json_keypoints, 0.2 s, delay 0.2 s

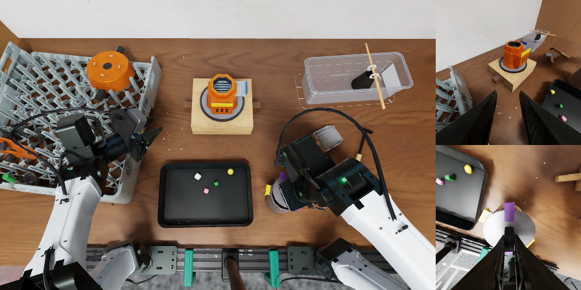R 170 -149 135, 10 6 -99, 38 -93 -2, 14. L 329 203 179, 63 -68 -37, -73 -68 0, 34. Camera 64 35 789, 33 1 -94, 1 -100 0
{"right": {"points": [157.8, -156.5, 254.2, 163.7, -133.1, 135.4, 176.6, -164.7, 134.8]}, "left": {"points": [253.4, 284.0, 224.0, 309.7, 184.2, 179.4, 348.9, 220.9, 179.2]}}

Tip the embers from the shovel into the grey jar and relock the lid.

{"right": {"points": [157.0, -153.9, 252.1, 164.2, -137.8, 133.0, 171.8, -156.3, 132.6]}, "left": {"points": [253.3, 283.9, 224.0, 309.2, 183.8, 179.2, 349.2, 221.2, 178.9]}}
